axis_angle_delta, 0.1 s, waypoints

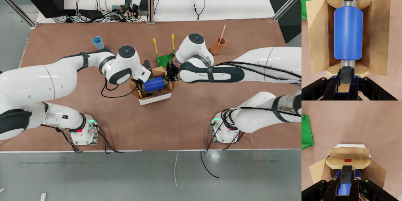R 265 -100 227, -3 23 -97, -97 -26 -3, 25. L 217 90 226, 1 -7 -100, -96 -26 0, 25. Camera -151 9 1051, 30 1 -95, -1 -100 -1

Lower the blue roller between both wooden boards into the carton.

right position: 0.0 0.2 -6.3; rotation: -0.97 0.24 0.00 2.2; gripper: 0.0
left position: -0.2 -0.1 -6.3; rotation: 0.92 0.33 -0.21 2.8; gripper: 0.0
